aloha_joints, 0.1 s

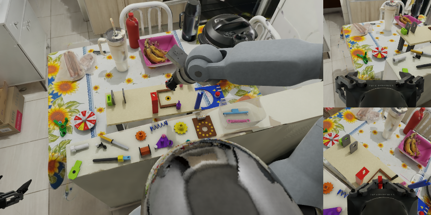R joints -101 -57 72 116 138 -36 23, 506 -104 354, 51 17 -84, 59 -79 19, 10. L joints 143 -53 -112 -120 -52 35 52, 293 468 295, 73 -30 -61, -37 -93 2, 102. Camera 4 48 1019, 51 -13 -85, -25 -97 0
[2.499, -0.918, -1.962, -2.102, -0.902, 0.607, 0.913, 1.00, -1.762, -0.987, 1.249, 2.019, 2.400, -0.630, 0.401, 0.10]

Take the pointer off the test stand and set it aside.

[2.499, -0.918, -1.962, -2.102, -0.902, 0.607, 0.913, 1.00, -1.626, -0.898, 1.127, 2.130, 2.104, -0.711, 0.273, 0.00]
